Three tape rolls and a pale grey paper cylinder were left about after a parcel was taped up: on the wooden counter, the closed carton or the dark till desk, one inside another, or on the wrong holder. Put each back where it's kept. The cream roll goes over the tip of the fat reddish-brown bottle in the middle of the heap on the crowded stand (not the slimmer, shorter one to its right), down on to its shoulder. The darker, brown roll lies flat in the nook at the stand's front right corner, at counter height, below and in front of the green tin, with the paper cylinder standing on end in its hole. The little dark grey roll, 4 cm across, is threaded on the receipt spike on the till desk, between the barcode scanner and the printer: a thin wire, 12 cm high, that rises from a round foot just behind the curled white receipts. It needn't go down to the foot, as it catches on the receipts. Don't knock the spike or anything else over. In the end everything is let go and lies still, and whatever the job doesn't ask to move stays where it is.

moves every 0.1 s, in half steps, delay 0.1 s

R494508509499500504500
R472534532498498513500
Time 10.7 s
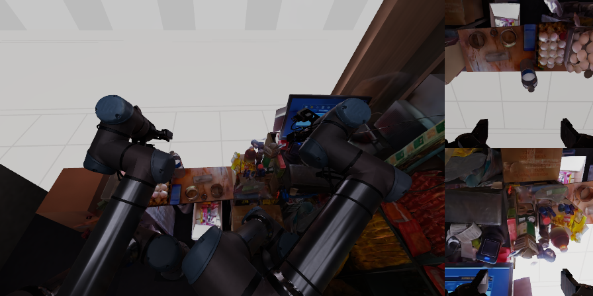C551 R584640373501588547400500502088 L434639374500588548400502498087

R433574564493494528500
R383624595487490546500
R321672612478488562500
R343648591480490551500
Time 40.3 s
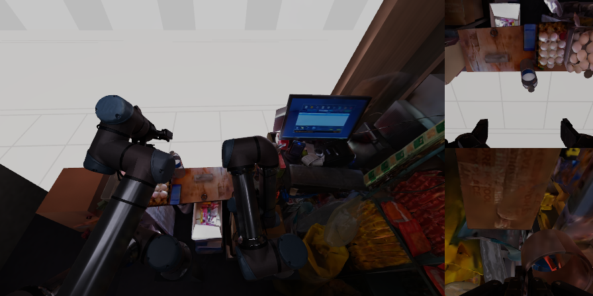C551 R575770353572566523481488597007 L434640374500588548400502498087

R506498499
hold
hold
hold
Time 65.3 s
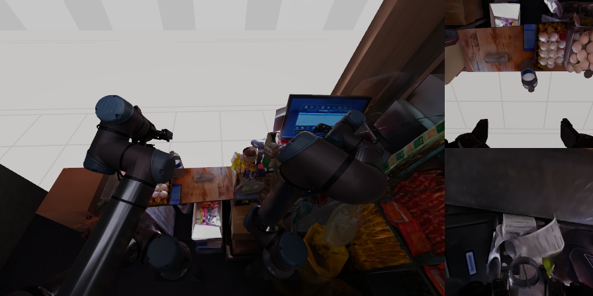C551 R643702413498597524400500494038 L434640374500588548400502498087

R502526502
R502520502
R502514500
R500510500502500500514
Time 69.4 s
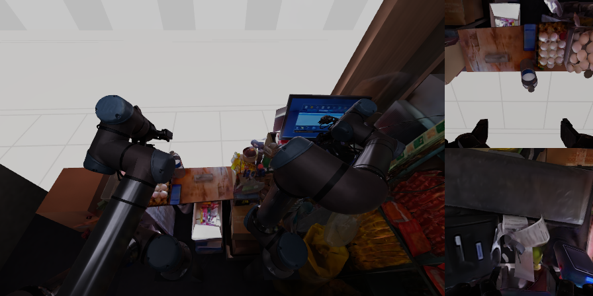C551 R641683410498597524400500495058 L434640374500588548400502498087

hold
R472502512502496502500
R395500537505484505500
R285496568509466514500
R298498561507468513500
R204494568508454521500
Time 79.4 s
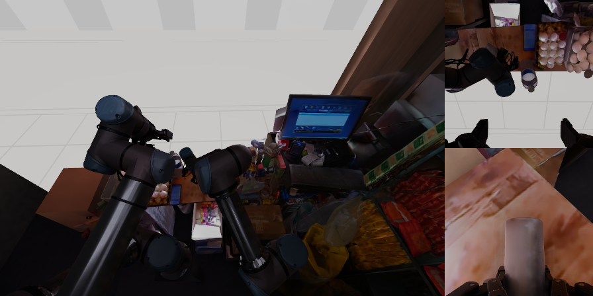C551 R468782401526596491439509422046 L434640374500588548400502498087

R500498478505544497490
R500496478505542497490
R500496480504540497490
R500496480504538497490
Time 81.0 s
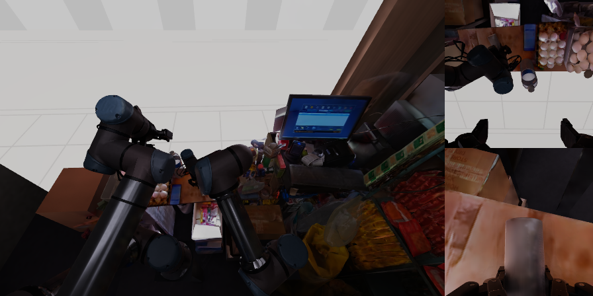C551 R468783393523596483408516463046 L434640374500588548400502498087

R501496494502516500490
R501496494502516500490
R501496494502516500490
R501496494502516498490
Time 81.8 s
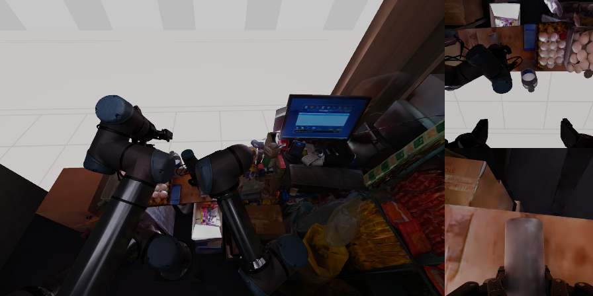C551 R468783391522596482404517476046 L434640374500588548400502498087

R500494498
R500494500
R500496500
R500496502
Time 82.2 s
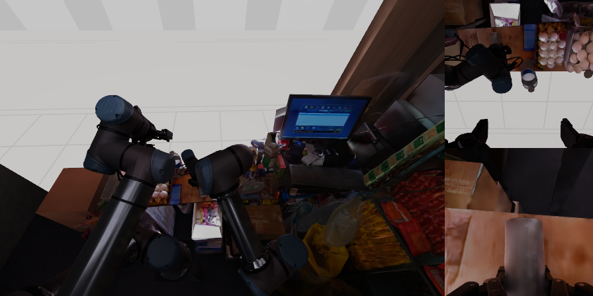C551 R468783391522596482404518478046 L434640374500588548400502498087

hold
hold
hold
hold
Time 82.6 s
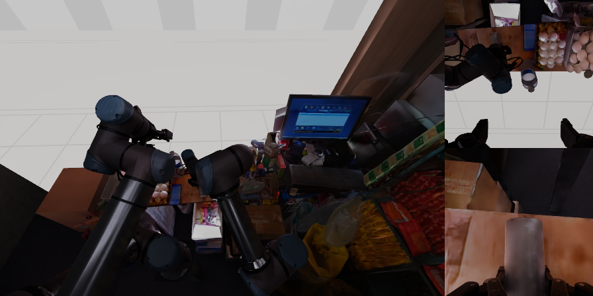C551 R468782391521596482404517478046 L434640374500588548400502498087

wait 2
R502512500
R502524498
R500528498
R502530498
R500528498
R500522500
R500516500
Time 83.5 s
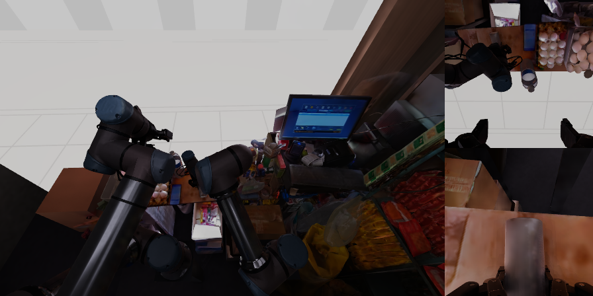C551 R468786391522596482404517478046 L434640374500588548400502498087

R500510500500500500514
R500508500500500500514
R500506500500500500514
R500504500500500500514
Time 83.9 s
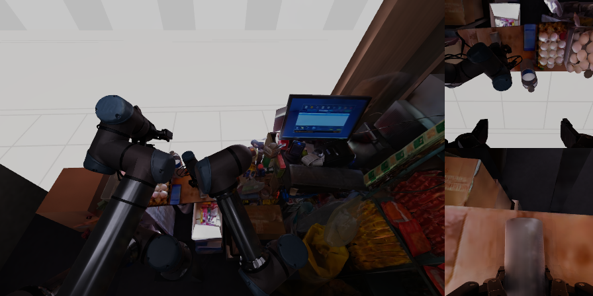C551 R468787391522596482404517478055 L434640374500588548400502498087

R500504500500500500510
hold
hold
hold
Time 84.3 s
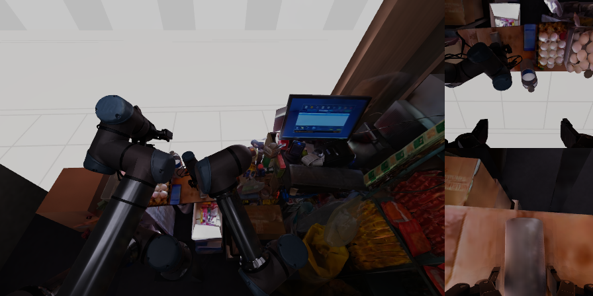C551 R468787391522596482404517478060 L434640374500588548400502498087

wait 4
R500486500
R500474500
R500462500
R500458500
R501458496504500501500
R500456492511500504500
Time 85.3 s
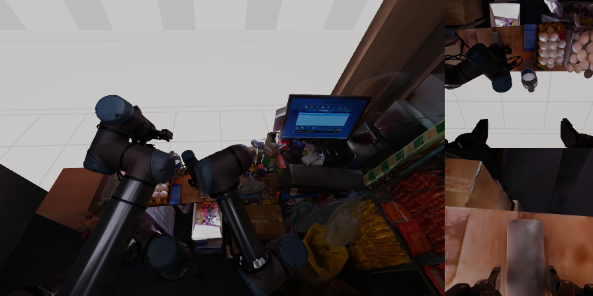C551 R468783391521596482404517478060 L434640374500588548400502498087

R502456489513498505500
R501464484529498511500
R502472477540496514500
R501480475549496519500
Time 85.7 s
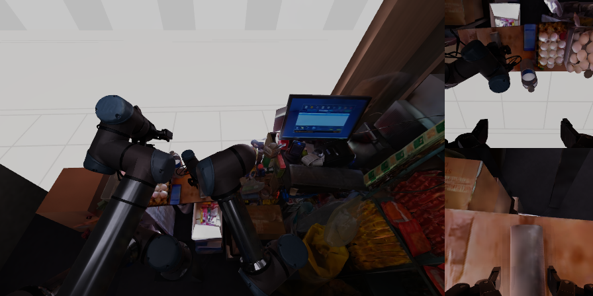C551 R468779390519598490404516479060 L434640374500588548400502498087

R501484473555496520500
R501486475559496521500
R502486477562496522500
R502488481562496522500
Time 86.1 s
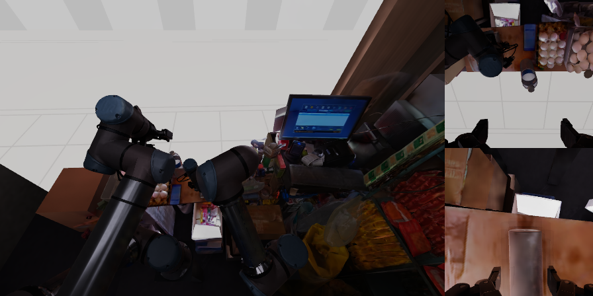C551 R468778387511599513403513480060 L434640374500588548400502498087

R503488483564496522500
R503488485564496522500
R503492483561496520500
R503492485561496520500
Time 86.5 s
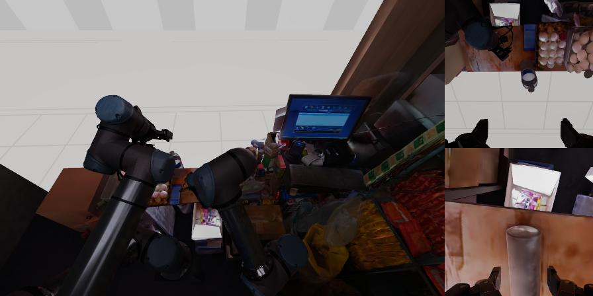C551 R468777386501592539402509481060 L434640374500588548400502498087

R503492485561496520500
R505494485563496520500
R505494483563496520500
R506494480563494520500
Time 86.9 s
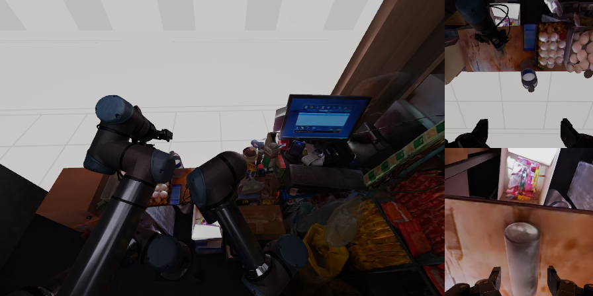C551 R468776385493579561402506482060 L434640374500588548400502498087

R508494480561494518500
R507494482548496515500
R507496482544496514500
R505496485539498512500
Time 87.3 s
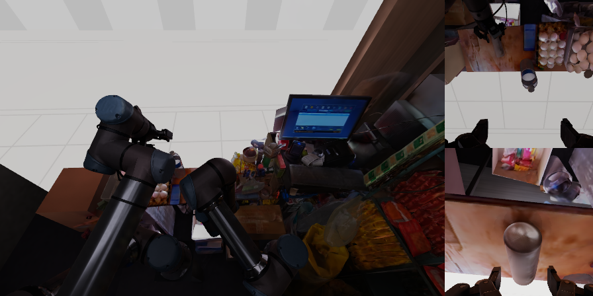C551 R469775383487562578402503480060 L434640374500588548400502498087

R505496485537498511500
R504498487530498508500
R504498489528498507500
R504498489526498507500
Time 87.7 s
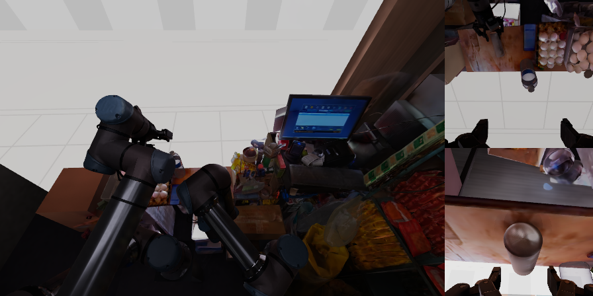C551 R469775381484549585402502480060 L434640374500588548400502498087

R504498489524498507500
R504498489522498506500
R502498489522498506500
R502498491520498506500
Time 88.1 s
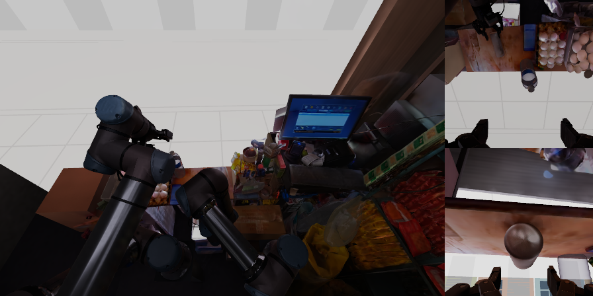C551 R470775380482540590402501479060 L434640374500588548400502498087

R502498491517498505500
R502498491517498505500
R502498491517498505500
R502498491517498505500
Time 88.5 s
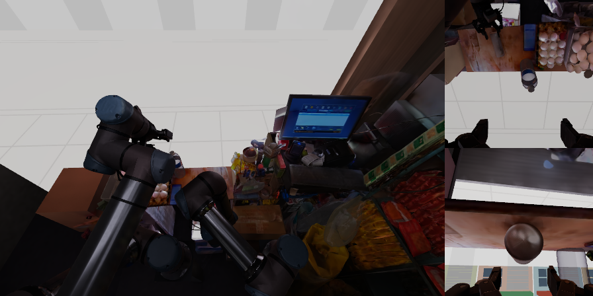C551 R470774379480533592402501479060 L434640374500588548400502498087

R502500491517498505500
R502500491517498505500
R502500491517498505500
R502500491515498503500
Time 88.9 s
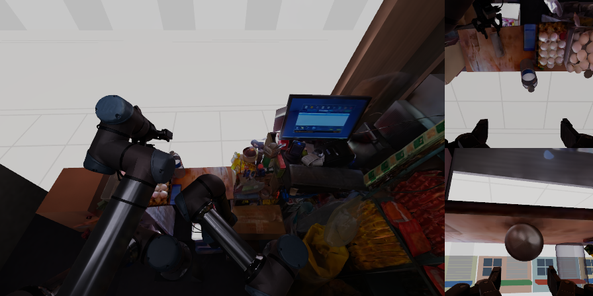C551 R470774379479526594402500478060 L434640374500588548400502498087

R501500494511498504500
R501500496507500503500
hold
hold
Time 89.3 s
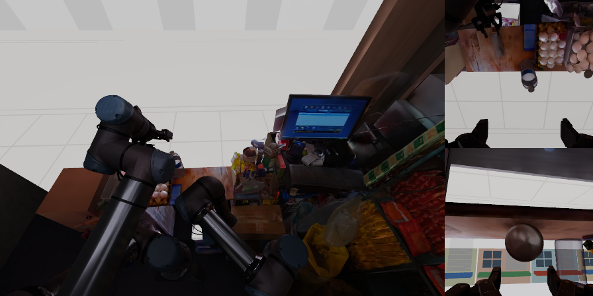C551 R470774378478521595403500478060 L434640374500588548400502498087

hold
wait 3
R498512500
R498524502
R499534504
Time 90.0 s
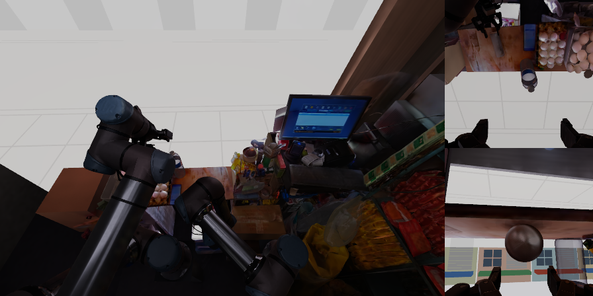C551 R470775378478521595402500478060 L434640374500588548400502498087

R499530504
R499534504
R499534504
R500530502
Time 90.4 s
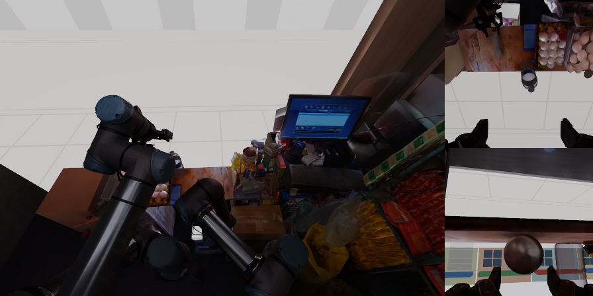C551 R470779378478521595402500478060 L434640374500588548400502498087

R500530502
R500528502
R500528502
R500524502
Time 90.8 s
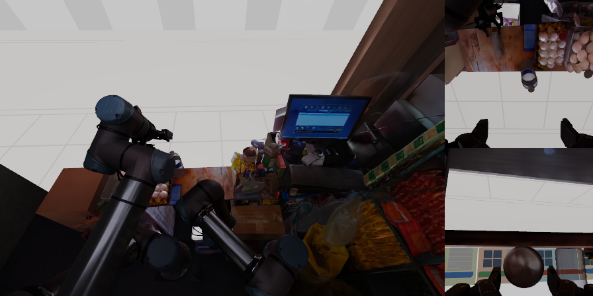C551 R470782378478521595402500478060 L434640374500588548400502498087

R500522502
R500516502
R500512502
R500508502500500498460
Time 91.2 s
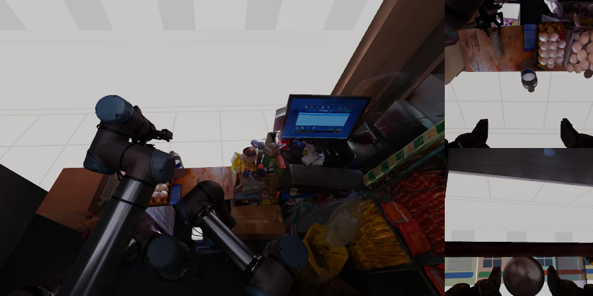C551 R470784378478521595402500478060 L434640374500588548400502498087

R500504502500500498460
R500502500500500498460
hold
R500502500500500500460
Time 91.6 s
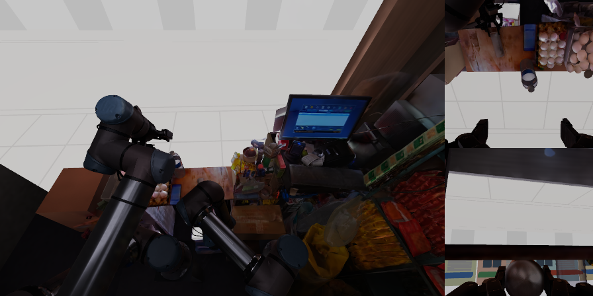C551 R470785378478521595402500478047 L434640374500588548400502498087

R500500500500500500460
R500500500500500500460
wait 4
R500488500
R500476500
R500464500
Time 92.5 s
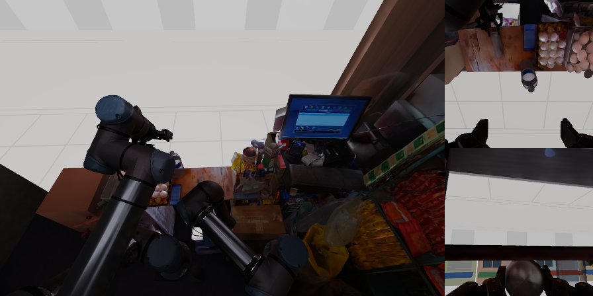C551 R470784378478521595402500478047 L434640374500588548400502498087

R498454502
R500460502
R500470502
R500480502
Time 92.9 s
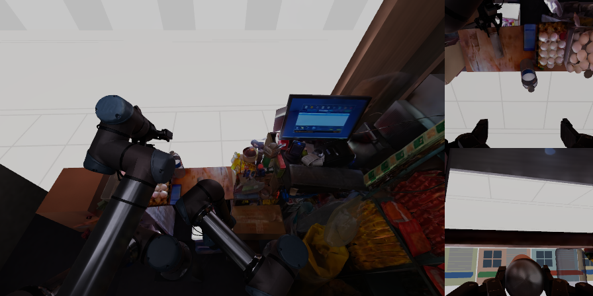C551 R470780378478521595402500478047 L434640374500588548400502498087

R498488500
R498492500
R498496500
hold
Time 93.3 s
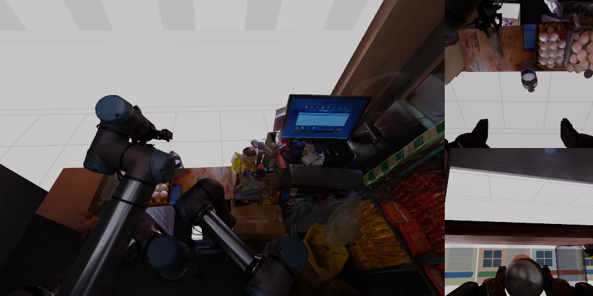C551 R470779378478521595402500478047 L434640374500588548400502498087

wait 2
R503496504497500496490
R511484516493498483490
R529464531482498463490
R553444540472496440490
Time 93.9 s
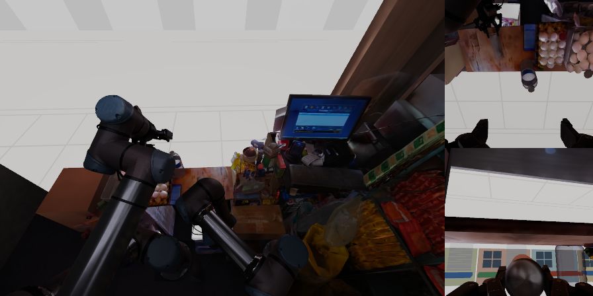C551 R471777379479523595403504477047 L434640374500588548400502498087

R587428537459492420490
R628418515446488407490
R667416478433484399490
R700420429423478399490
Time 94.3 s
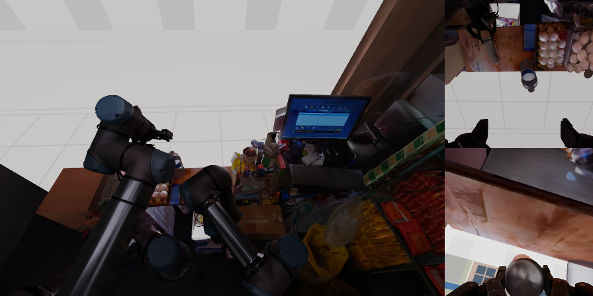C551 R481768384488545588409531471047 L434640374500588548400502498087

R722430376418474406490
R676450383433480432490
R672462351435480442490
R657470336438480453490
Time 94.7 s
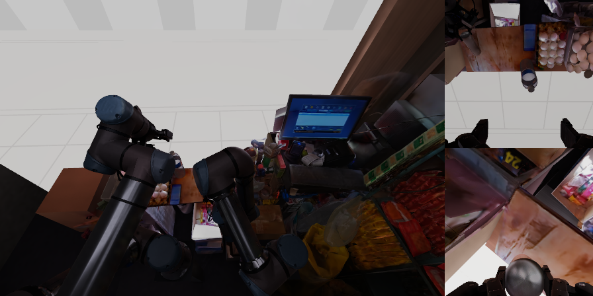C551 R507760370503574567430550449047 L434640374500588548400502498087

R642478333441482461490
R615484354451484469490
R577490395467490480490
R546496434479494488490
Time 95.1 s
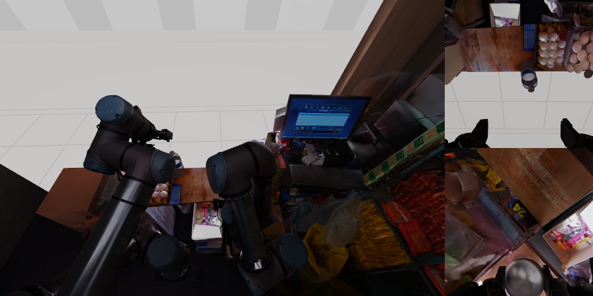C551 R521757353511585551440547435047 L434640374500588548400502498087

R523498465491496494490
R511500484
R507500493
R504500497
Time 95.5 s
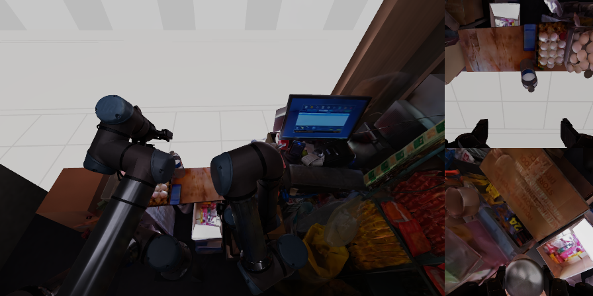C551 R523757350512587549442546433047 L434640374500588548400502498087

hold
hold
hold
hold
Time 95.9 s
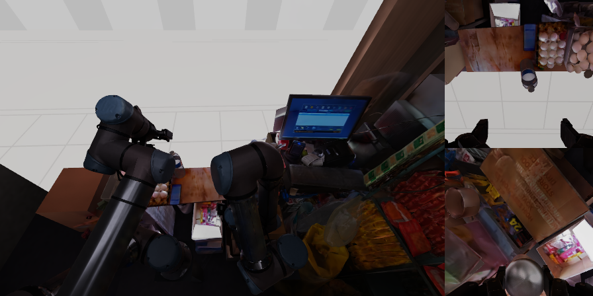C551 R524757350512587549442546432047 L434640374500588548400502498087

R500500502
R507500505498498498490
R518498509495496495490
R531496514490492490490
R544494518487488486490
R559494521482484483490
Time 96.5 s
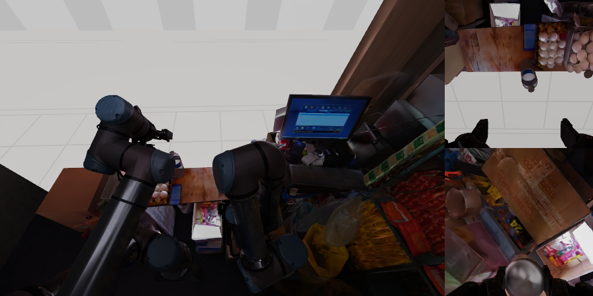C551 R526757351513587547445546430047 L434640374500588548400502498087

R572492522478480482490
R582490522476478480490
R592488520471474479490
R599488515469472480490
